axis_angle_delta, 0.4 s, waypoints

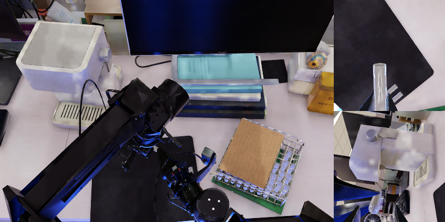R 333 45 166, 82 57 4, 13 -11 -99, 31. L 360 83 180, 26 14 -96, 84 -52 15, 10. Camera 3 -1 866, 54 4 -84, 2 -100 -4

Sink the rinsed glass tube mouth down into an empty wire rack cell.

right position: 0.1 -0.3 0.4; rotation: 0.75 -0.29 -0.59 1.4; gripper: 3.3
left position: 0.0 0.0 0.0; gripper: 0.4
